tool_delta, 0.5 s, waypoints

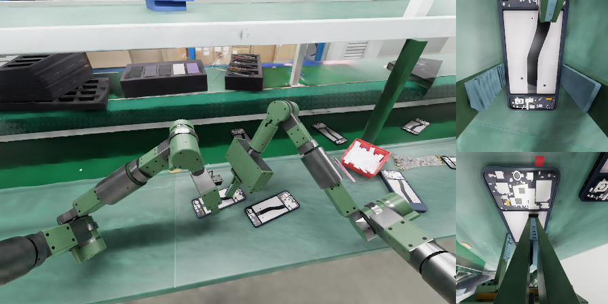R 10 531 416, -41 89 -19, 43 0 -90, 0. L -50 550 399, 16 98 9, 44 1 -90, 70. Base. Camera 565, 0 66 75, 100 -1 0

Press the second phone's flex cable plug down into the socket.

R506499509500500499500 L500500500500500501459 B500500500
